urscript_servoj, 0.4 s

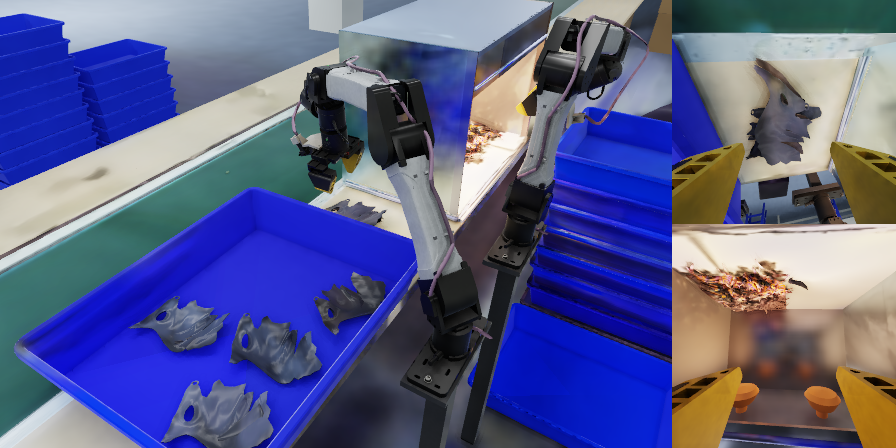R joints -97 94 81 -86 -56 77, 103 -469 230, 83 -2 -55, 0 100 -4, 94. L joints -29 130 123 -80 8 -29, 385 -49 121, -1 -15 -99, 0 -99 15, 85. Camera -174 795 686, 46 -68 -56, -83 -56 -1
servoj([-1.6993, 1.6326, 1.4203, -1.5015, -0.9762, 1.3497]) # right
rq_move(0) # right
servoj([-0.5079, 2.2606, 2.1420, -1.3912, 0.1322, -0.5084]) # left
rq_move(24) # left

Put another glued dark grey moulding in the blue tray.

servoj([-0.4784, 2.3317, 2.1161, -1.3027, 0.2343, -0.2291]) # left
rq_move(23) # left
